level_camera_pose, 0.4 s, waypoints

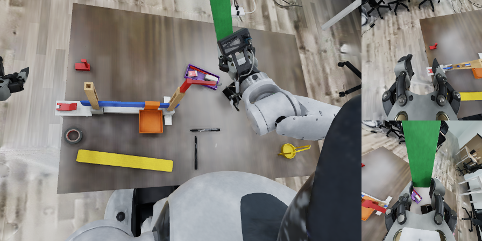R 262 471 363, -26 31 91, 81 -45 38, 44. L -300 605 275, 10 56 82, 99 0 -12, 47. Camera 875, 25 94 25, 97 -26 0
R566618341474531591581455538044 L425651319510556582599500488047

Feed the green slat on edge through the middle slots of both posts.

R579622342484526595579446528000
